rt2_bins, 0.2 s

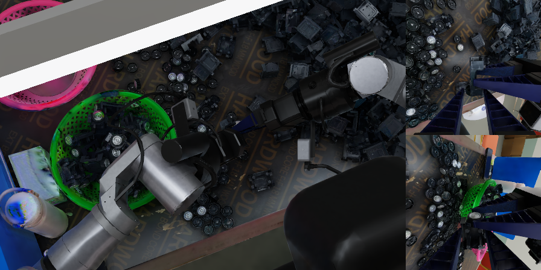R 356 -39 150, 4 87 -50, -7 50 86, 40. L 333 -27 152, 20 -55 -81, -5 -83 55, 34. Camera 100 142 1211, 25 -11 -96, -41 -91 0

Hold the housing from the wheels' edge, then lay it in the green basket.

0 127 129 128 128 129 129 219 114 134 129 131 121 122 157
